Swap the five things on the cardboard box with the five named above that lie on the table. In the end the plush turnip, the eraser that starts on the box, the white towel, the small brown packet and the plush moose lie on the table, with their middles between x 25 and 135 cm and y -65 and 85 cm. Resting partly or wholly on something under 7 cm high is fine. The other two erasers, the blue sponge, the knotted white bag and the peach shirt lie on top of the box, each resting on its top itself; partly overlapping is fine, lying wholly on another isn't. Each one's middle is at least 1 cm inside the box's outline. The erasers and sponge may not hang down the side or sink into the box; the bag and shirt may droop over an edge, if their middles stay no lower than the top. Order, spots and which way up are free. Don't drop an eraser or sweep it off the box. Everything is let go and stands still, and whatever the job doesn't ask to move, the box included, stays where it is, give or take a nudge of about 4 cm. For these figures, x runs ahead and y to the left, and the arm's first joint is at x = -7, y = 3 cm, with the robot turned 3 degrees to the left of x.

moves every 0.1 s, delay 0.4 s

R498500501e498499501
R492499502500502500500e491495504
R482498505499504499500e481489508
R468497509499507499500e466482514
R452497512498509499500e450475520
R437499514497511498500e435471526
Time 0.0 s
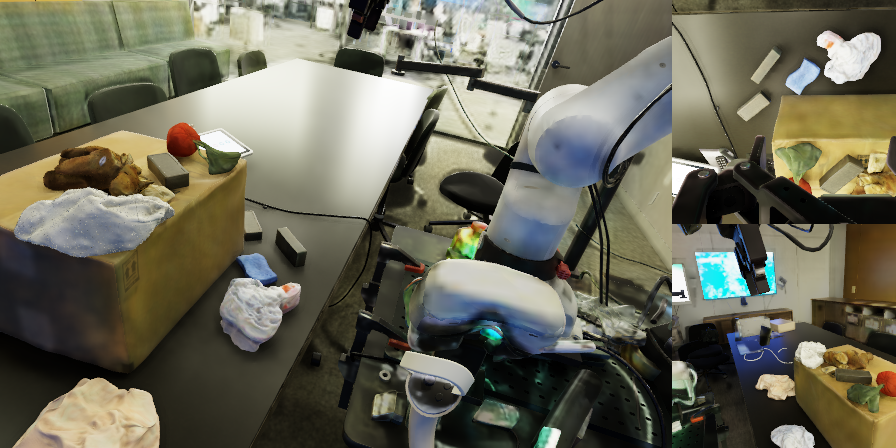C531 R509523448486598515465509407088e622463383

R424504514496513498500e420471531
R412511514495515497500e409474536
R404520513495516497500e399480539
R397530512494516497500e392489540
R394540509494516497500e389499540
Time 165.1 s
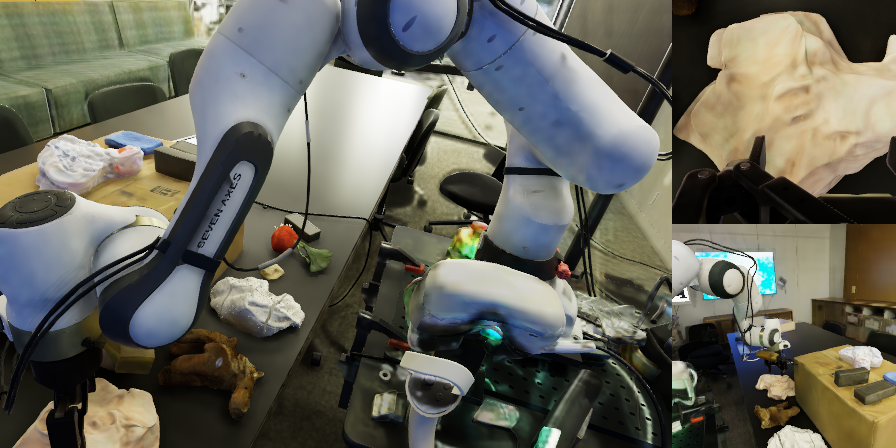C531 R428648340498600500531500405088e510508382

R501484500500498498500
R502486501
R503490503
R503495503
R504499502
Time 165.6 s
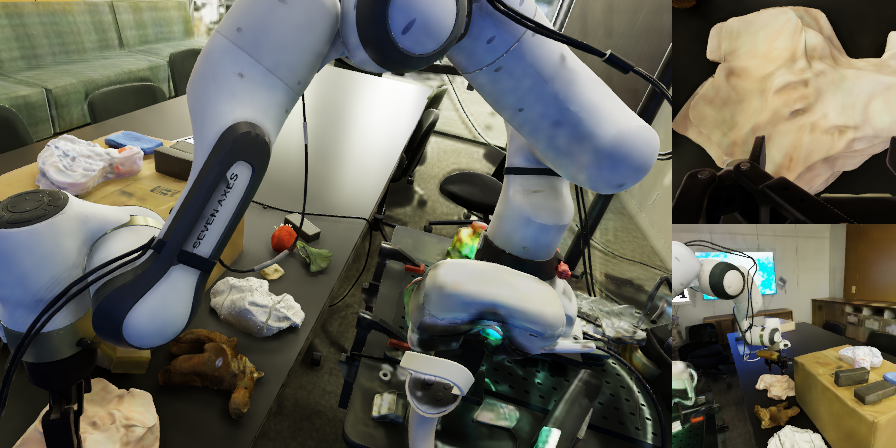C531 R428646339499600500533500406088e510508382

R505501501
R505502500
R503501499
hold
R499499498
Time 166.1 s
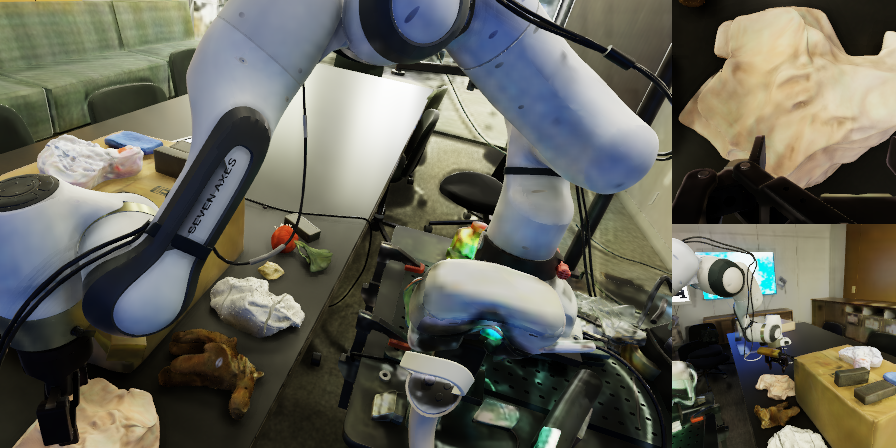C531 R428644340500600500533500406088e511507382

R499499498
R499500498
R499500499
hold
hold
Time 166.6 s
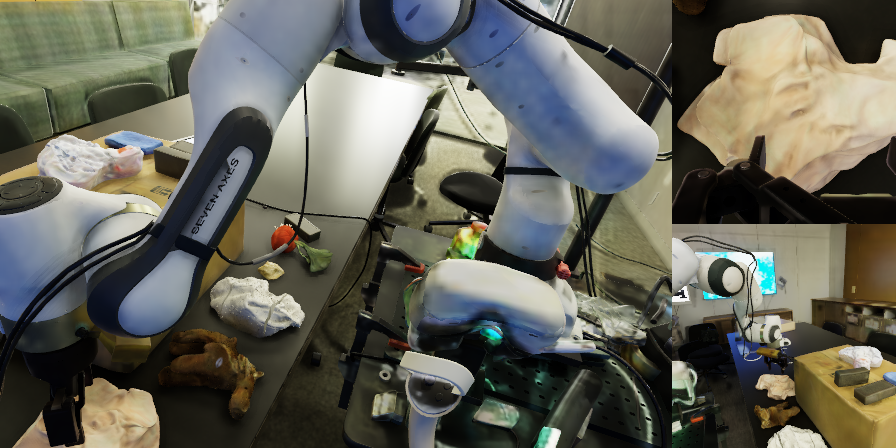C531 R429644340501600500534500406088e511507382

hold
hold
hold
hold
R501515503
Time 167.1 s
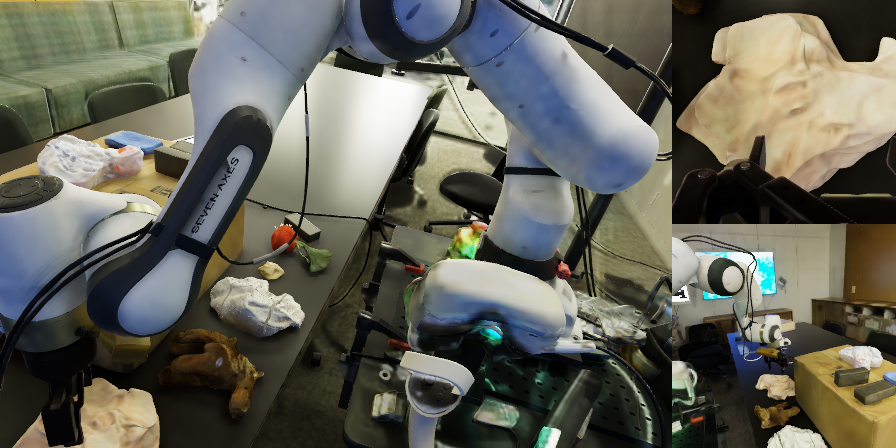C531 R429644340500600500533499406088e511507383

R502530506
R503541508
R501552506
R498556503
R494550500
R492542499
R491534499502498502500
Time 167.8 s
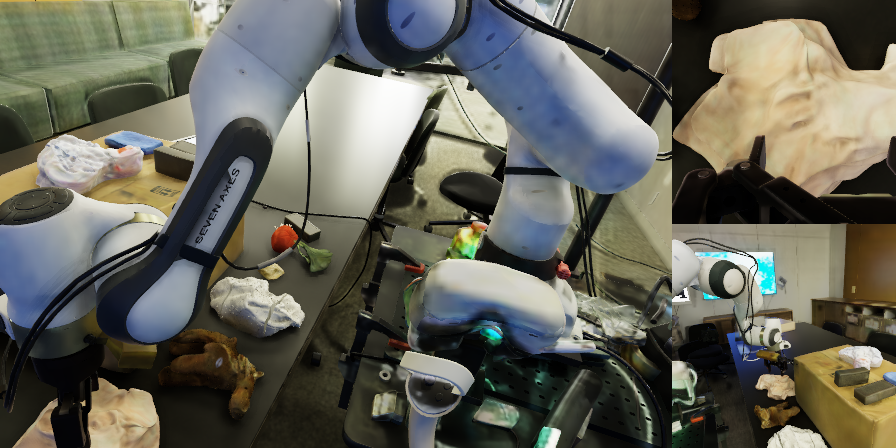C531 R431653342501600499532498405088e509511383

R491523499502497502460
R490515499502497502460
R490510499502497502460
R491509498502497502460
R493510498502497502460
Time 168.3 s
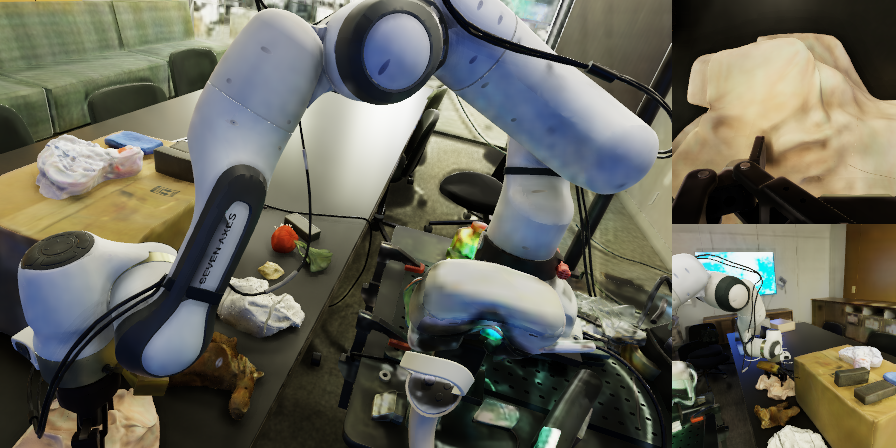C531 R433664342502600498531497405081e507518382

R495511498502497502460
R497512497502498501460
R499513496502498501460
R500514496502498500468
R500514498502498500478e499513496
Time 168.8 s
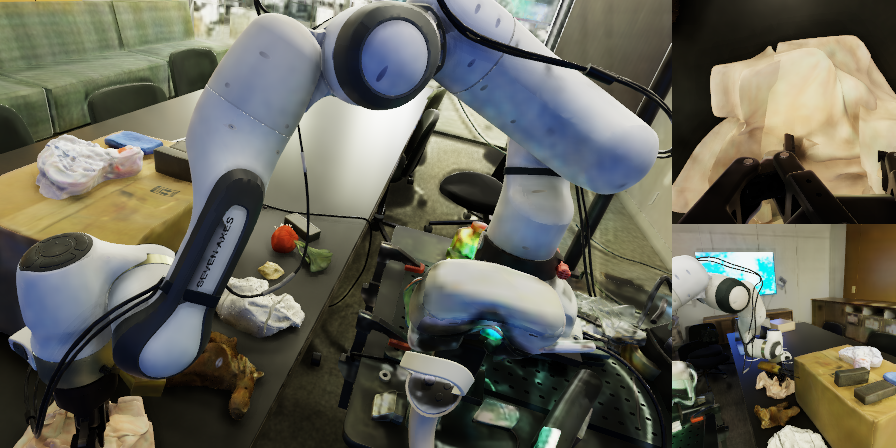C531 R430663343500600498532498405036e507520382

R499512498502498500485
R497509499502499501486
R495505500502499501486
R494504501502499501486
R494504501
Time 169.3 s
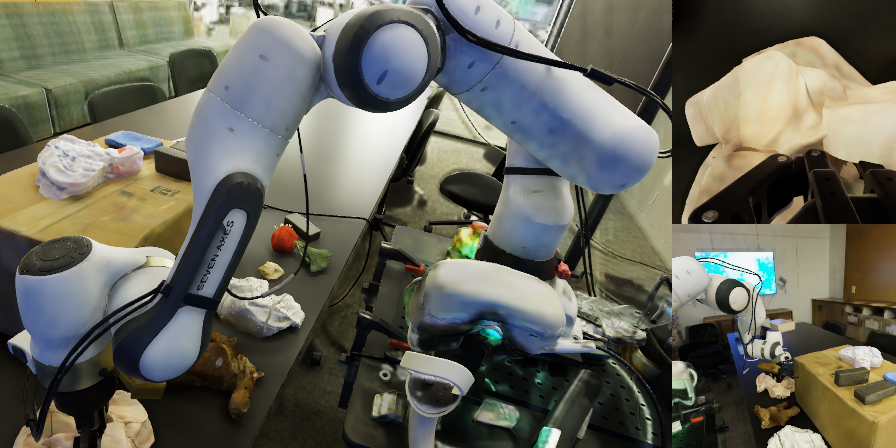C531 R432665342501600498532498405014e507520382

R495504501
R496503501
R498502502
R499493502
R501485502
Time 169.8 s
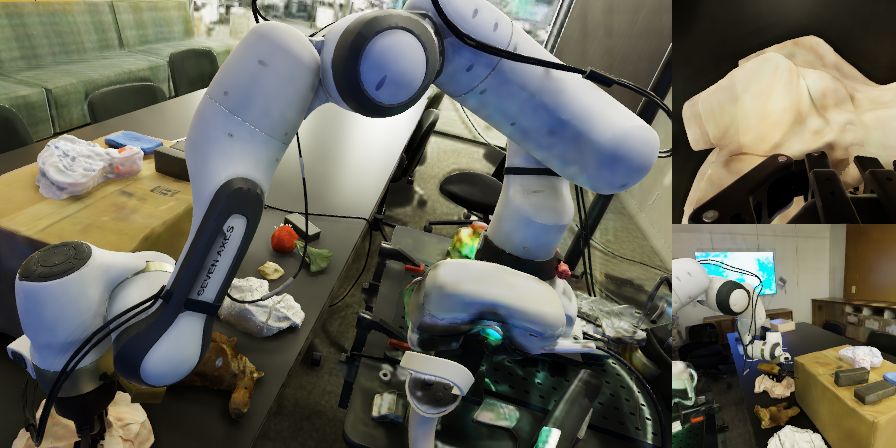C531 R431666342500600499534499406014e507522381

R502470502
R503456502
R506447502
R510443502
R515456502
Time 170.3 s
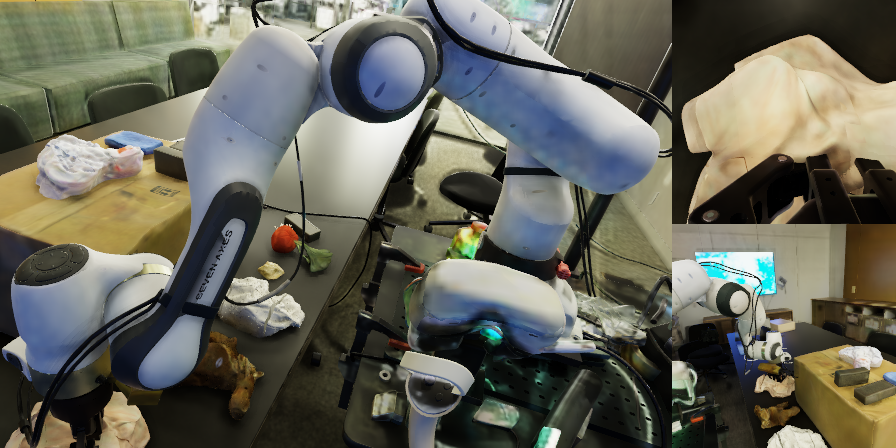C531 R429664342499600500534500406014e507520381

R518471503499501497490
R519484503499501497490
R519491503498501497490
R516493503498501497490
R514491502498501497490
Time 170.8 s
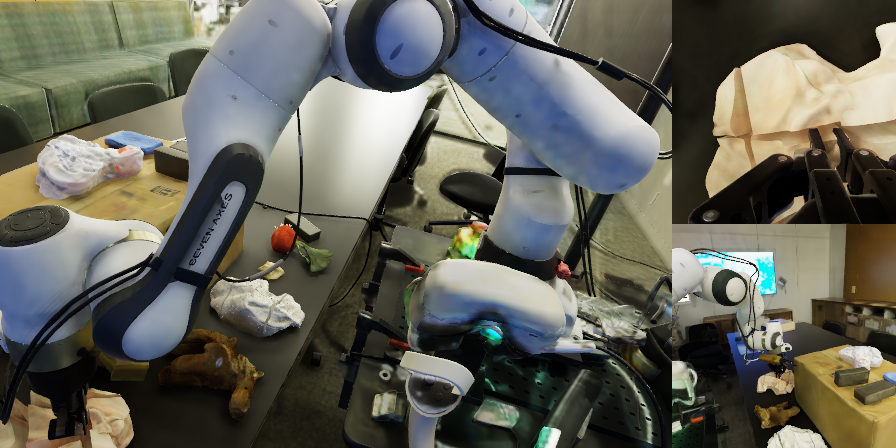C531 R426651341497600501534502406014e509513381

R512491502
R511493501
R509497500
R506500499
R503502498
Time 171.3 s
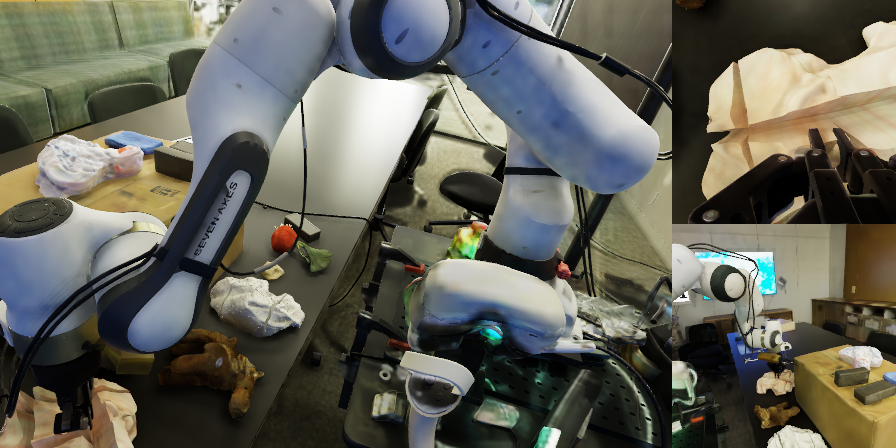C531 R428649342499600501533501406014e510510382

R500503498
R499502499
R498502499
R497502499
R497502499
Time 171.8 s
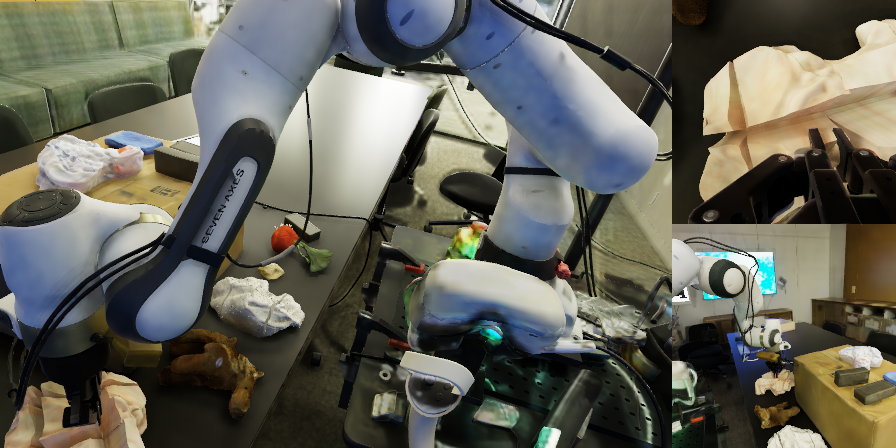C531 R431648342501600500533500406014e510508383

R497502499
R497502499
R497502499
R497502500
R497502500
R498502500
R498502500
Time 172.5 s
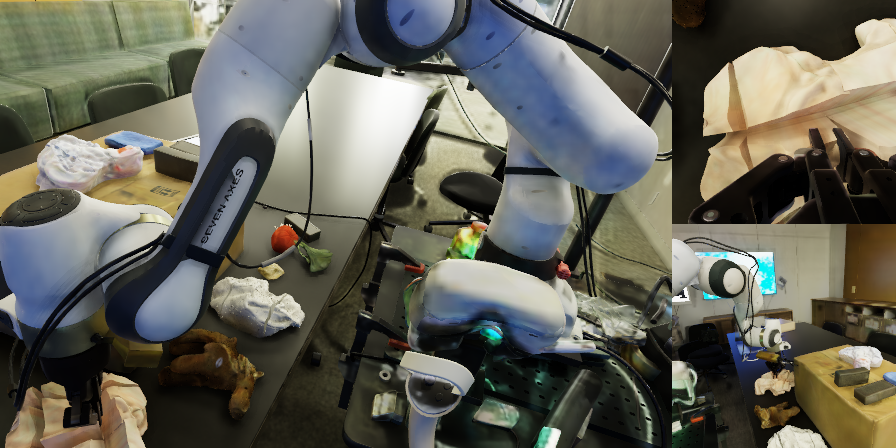C531 R431648342501600500533499406014e510508383

hold
hold
hold
hold
R500478500500501501490
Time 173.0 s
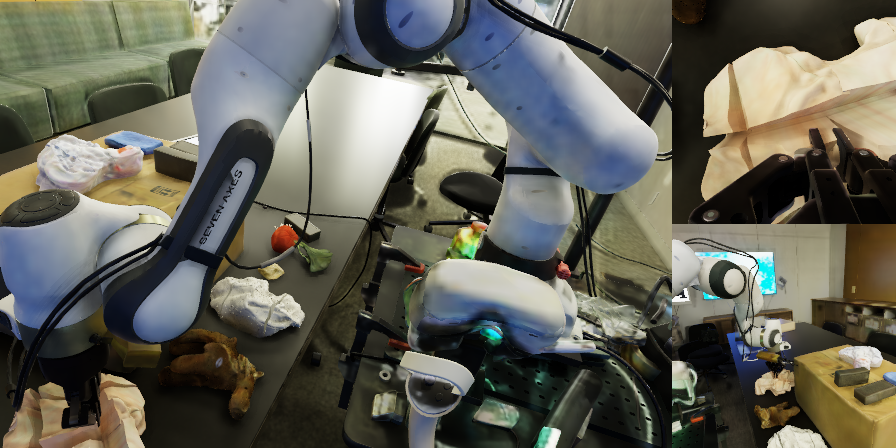C531 R430649342501600500533499406013e510508383

R500457501500502501490
R501434502500503500490
R505416503501504500490
R510407505501504499490
R515431507500503499490
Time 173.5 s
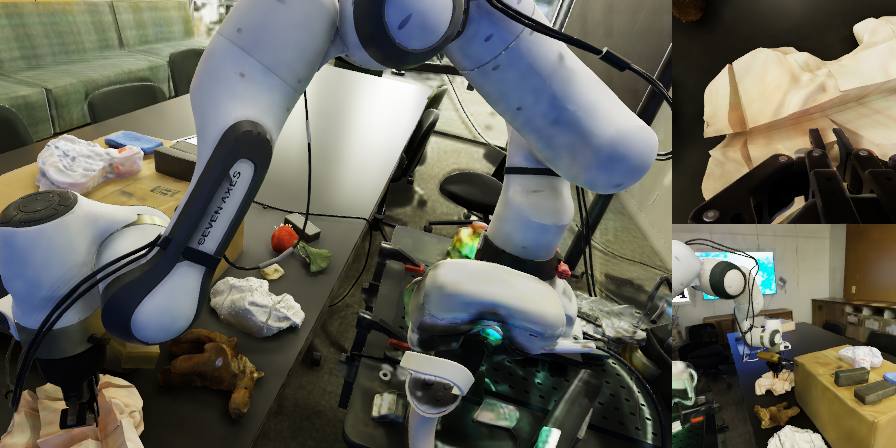C531 R429647342500600499533499406013e511506383

R517433509500504499490
R517434510500504499490
R516427510500505499490
R515418509500505499490
R514413510500505499490
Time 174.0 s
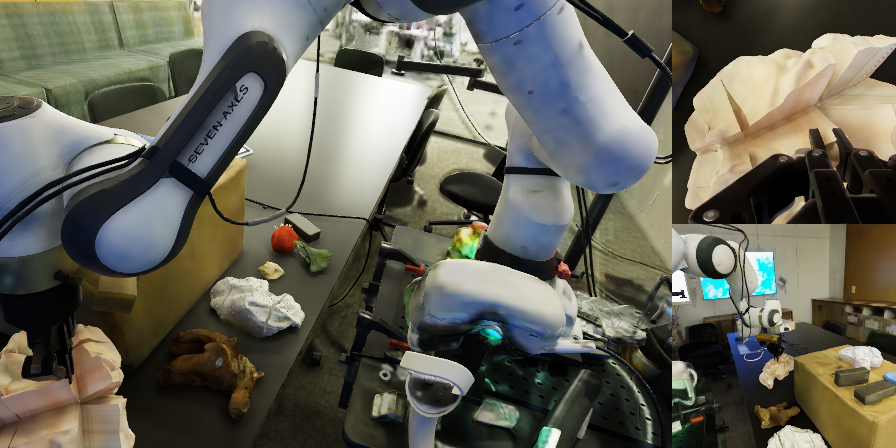C531 R426620341499600500530500405013e518492384

R514412510500505500490
R514414510501505500490
R512416511501505500490
R510417512501505500490
R503426527500505500490
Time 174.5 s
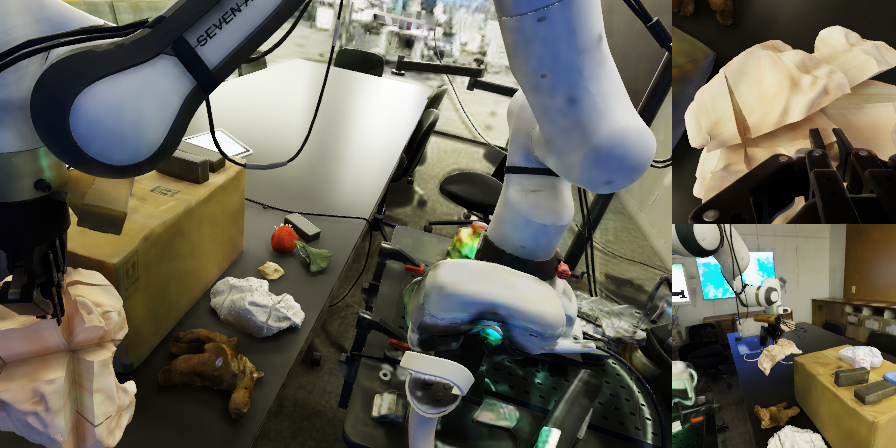C531 R427592341500600499525499403013e527479386

R498434541500505500490
R494457553500505500490
R492477557500504500490
R492492557501504500490
R495500545501503499490
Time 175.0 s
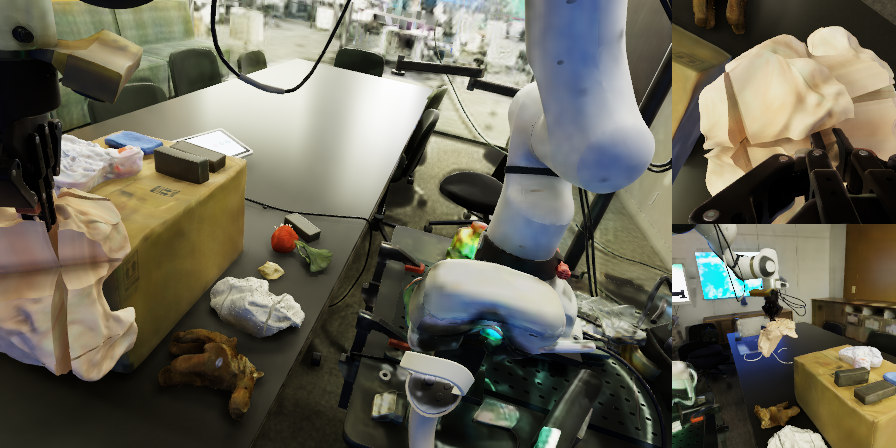C531 R429562345500600500520500402013e537470389

R496501543
R495500544500503500490
R493500549500503500490
R494499543
R493499545501503500490
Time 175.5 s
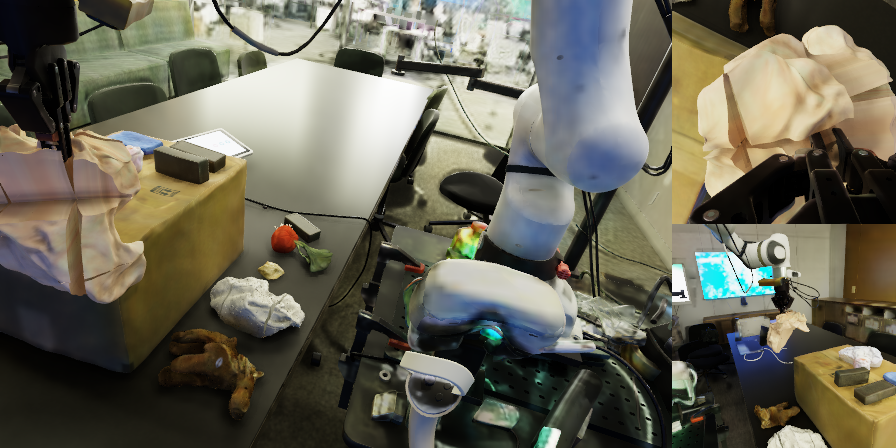C531 R425556364500600500516500401013e539468394

R492499545501503500490
R491499549501503500490
R492500542
R491501544500503500490
R490501545500503500490
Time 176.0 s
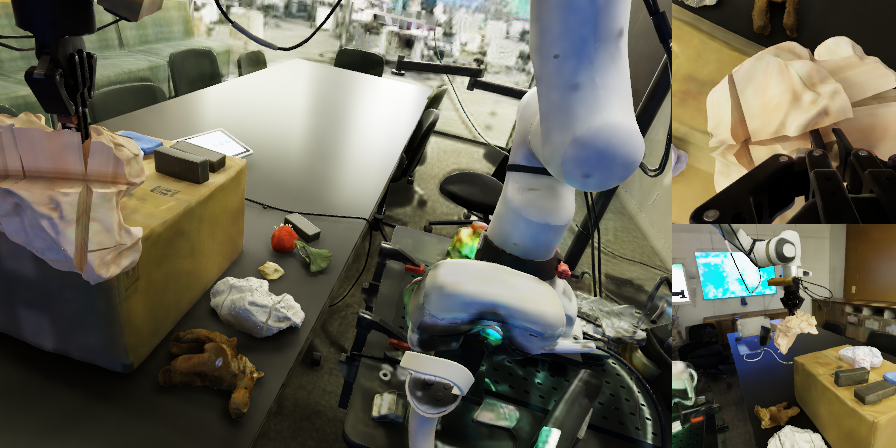C531 R422556379500600500513500401013e539468397

R489501549500503500490
R490501542
R490506543
R490510544500503500490
R489514548
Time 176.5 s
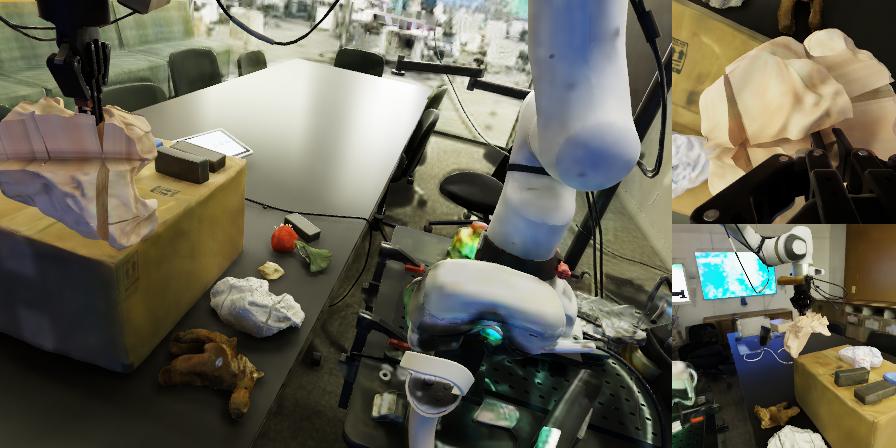C531 R420555395500600500511500401013e538469400

R490512540
R491522531
R492533522
R492543518
R493538516
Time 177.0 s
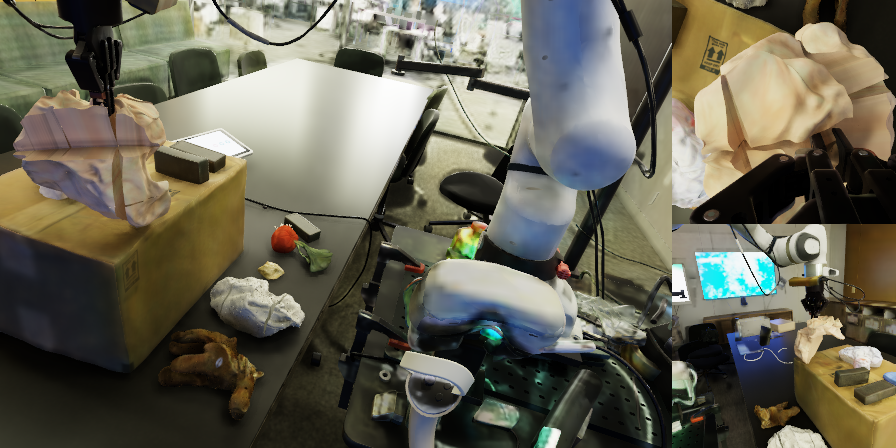C531 R417559409501600500509500400013e535472404

R495541514
R497543512
R499546510
R500540509
R501538510
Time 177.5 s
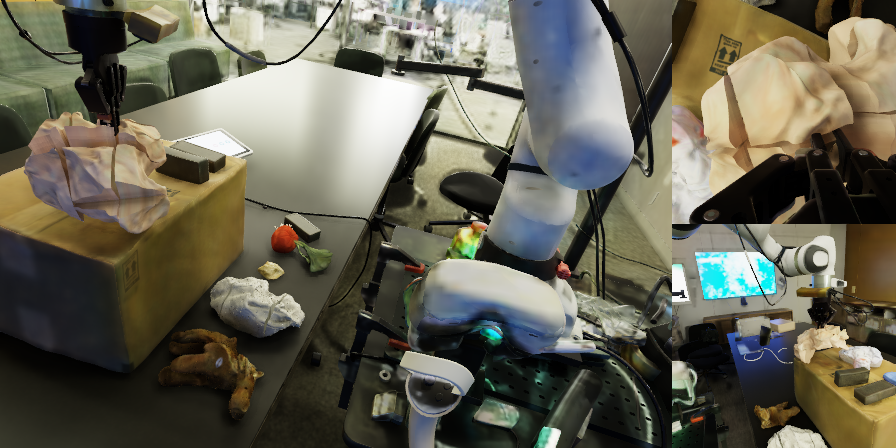C531 R415570412502600499509499400013e531475406

R500533510502501503490
R500529510502501503490
R501526510502501502490
R501523511503501502490
R500521511503500503490
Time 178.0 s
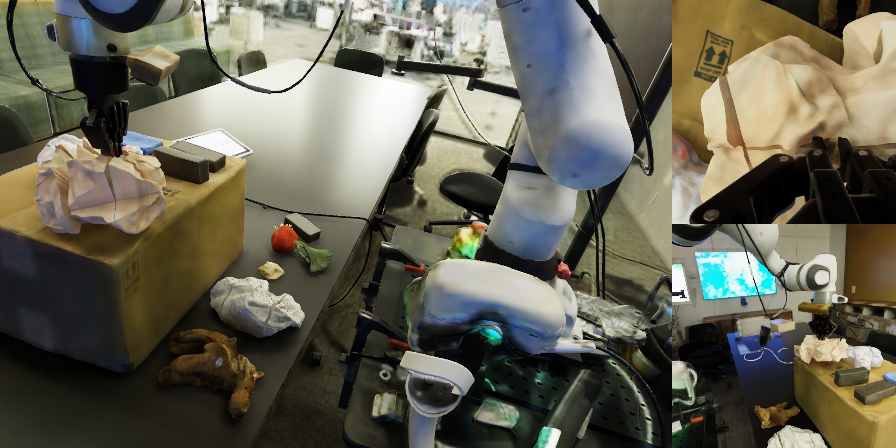C531 R415584412502600498509498400013e527479407

R499517510503500503490
R500515510503500503490
R500516510503500502490
R500518510503500502490
R500520510503500502490
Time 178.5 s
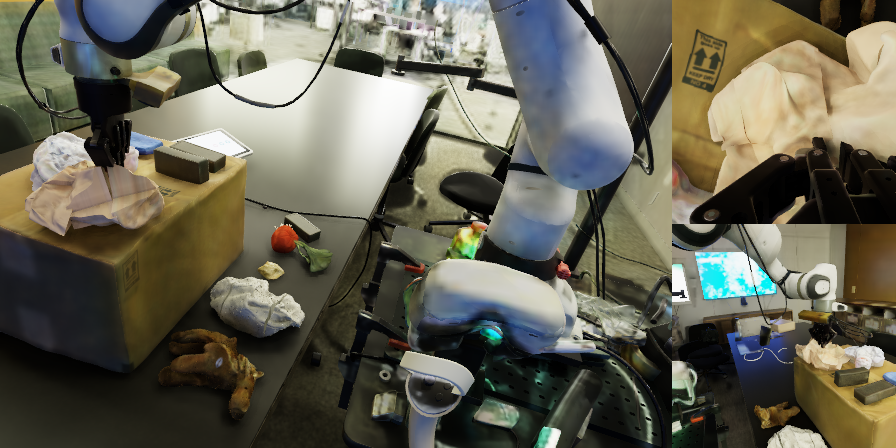C531 R415590412502600497508497400012e525481408

R500519511503500503490
R500516511503500503490
R501513511503500503490
R501513511503500502540
R501512511503500502540
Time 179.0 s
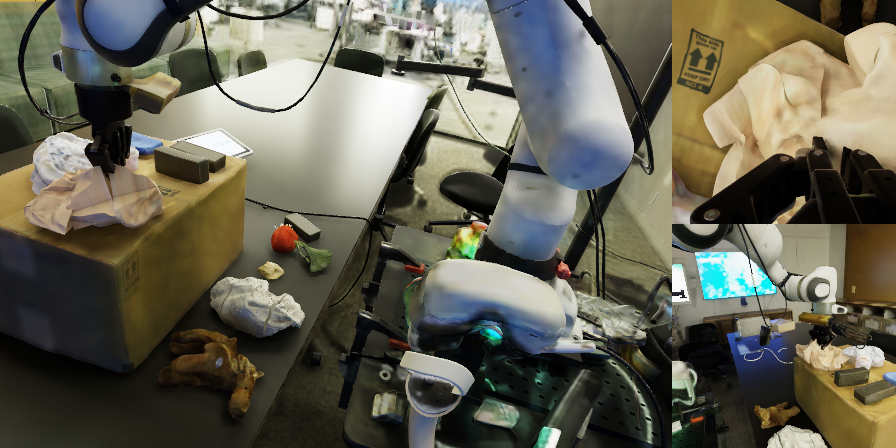C531 R415593412502600497508497400012e525482408

R501512511503500502540
R502510510503500502532
R501504506502501501524
R501498503501501501515
R502497502501501500507
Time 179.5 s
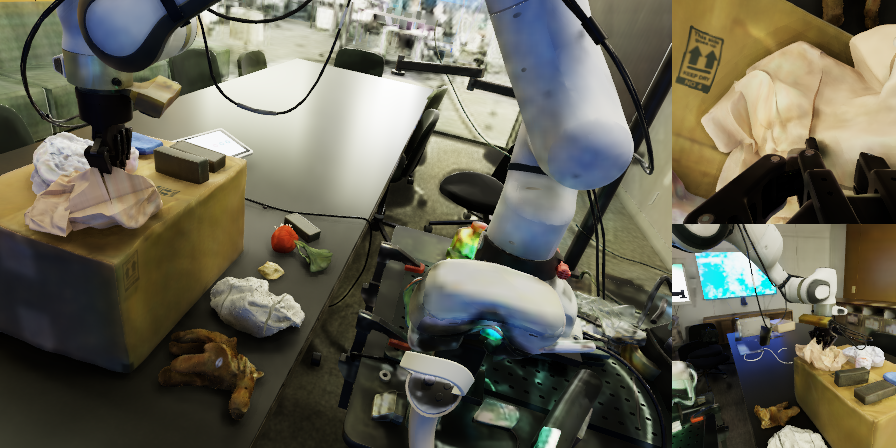C531 R415596413501600498509498400034e524483409

R501496500
R502496498
R502496498
R502496497
R502497498
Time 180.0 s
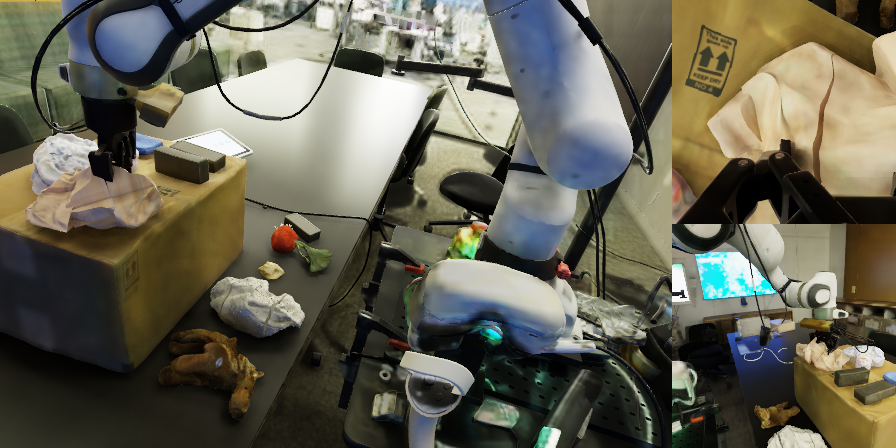C531 R415597415500600500509500400054e524483409

R501497498
R501498499
hold
hold
hold
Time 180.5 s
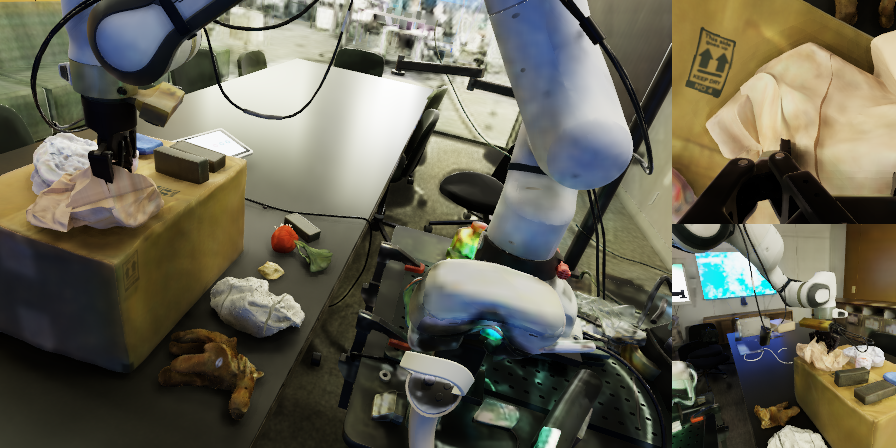C531 R415596415500600500508500400054e524483409

hold
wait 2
R501483500500500500534
R501465500500500500534
R500446500500500500531
R500433500500500500523
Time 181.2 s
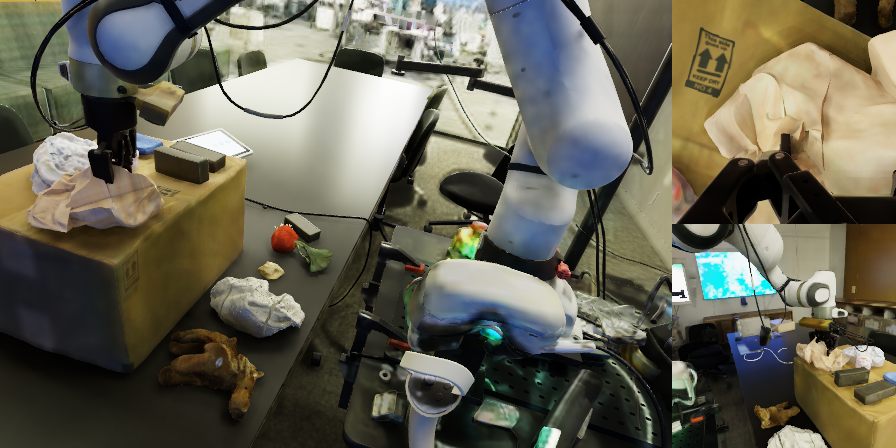C531 R415596415500600500508500400055e525481409

R499428499499500500514
R498428498499500500506
R497434497
R496441496
R495462495497500500500
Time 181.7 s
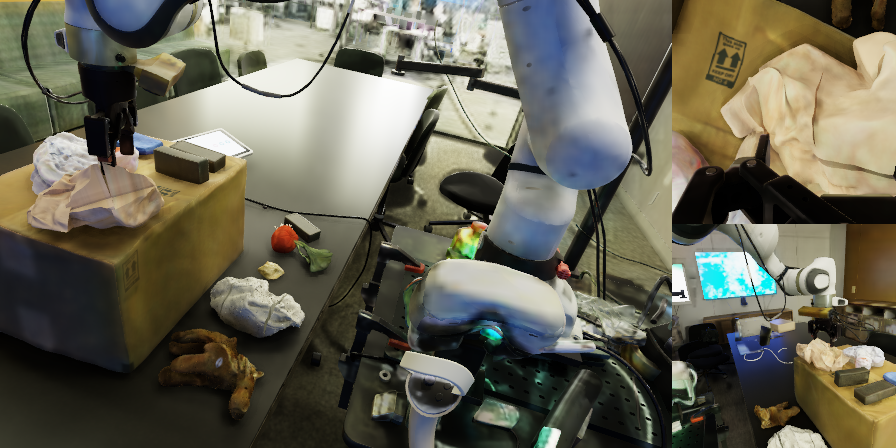C531 R416579415500600502508502400088e529477408

R495481494496500500500
R494495494496500499500
R494502494495500499500
R493502493495499500500
R492502493495499500500
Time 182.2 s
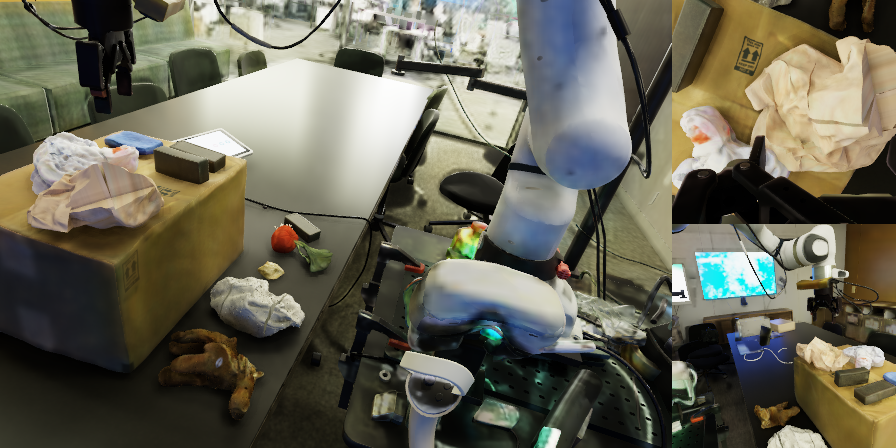C531 R417558416499600504508504400088e535472406

R492502495496499500500
R493502497
R495501499
R497500499
R500499500
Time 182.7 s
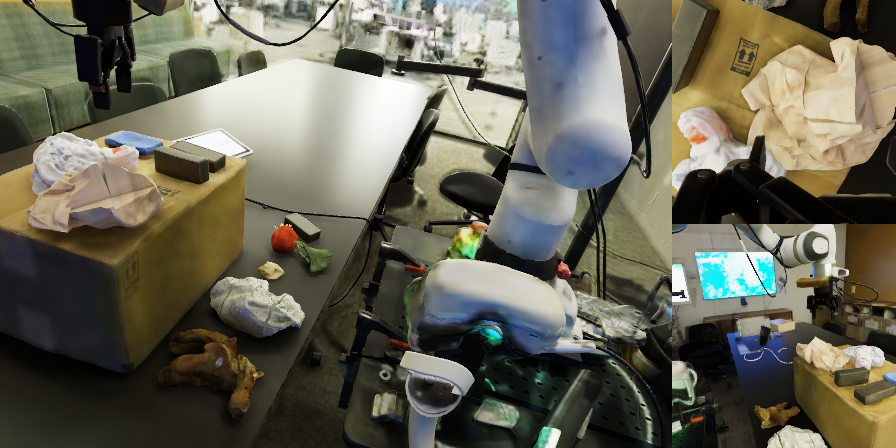C531 R416558415500600501507501400088e534472406

hold
hold
hold
hold
hold
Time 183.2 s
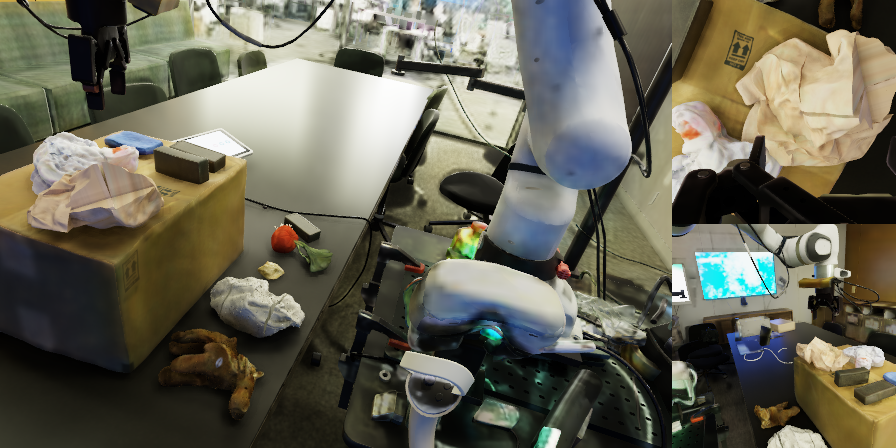C531 R415559415500600499508499400088e533473407

hold
hold
hold
hold
hold
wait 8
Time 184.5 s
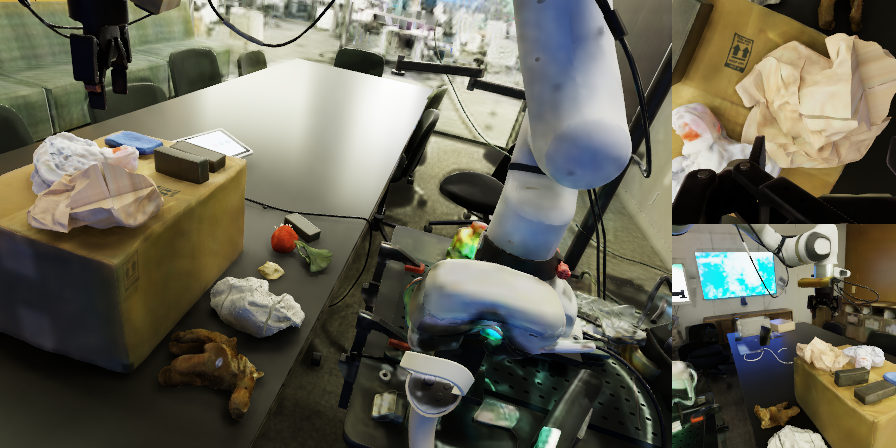C531 R415558414500600499508499400088e533473407

done
